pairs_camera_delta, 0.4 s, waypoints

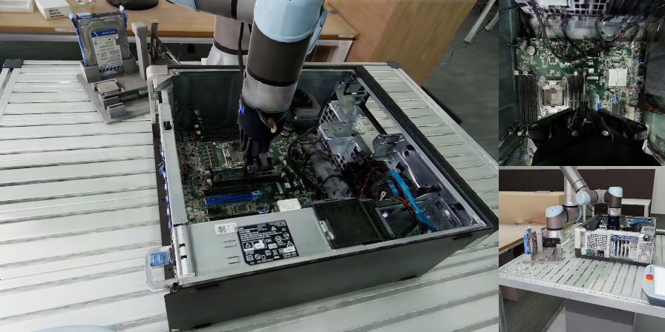R -1 10 582, -15 67 73, 25 74 -63, 2. Camera 489, 15 -66 -73

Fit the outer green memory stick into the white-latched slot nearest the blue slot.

position x=-1 y=+3 z=+4 grip=-2
